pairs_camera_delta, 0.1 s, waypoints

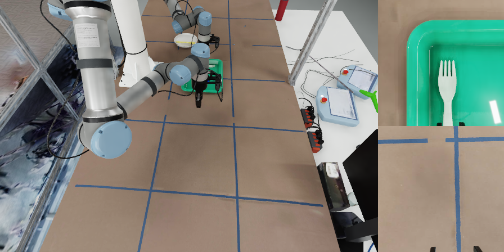R 51 -121 1102, 2 59 80, -10 80 -59, 47. L 98 -448 1476, 2 58 81, -10 81 -58, 23. Camera 982, -2 -59 -81

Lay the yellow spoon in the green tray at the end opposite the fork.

R: position x=+0 y=+0 z=+0 grip=-1 | L: position x=+1 y=-13 z=-17 grip=-1
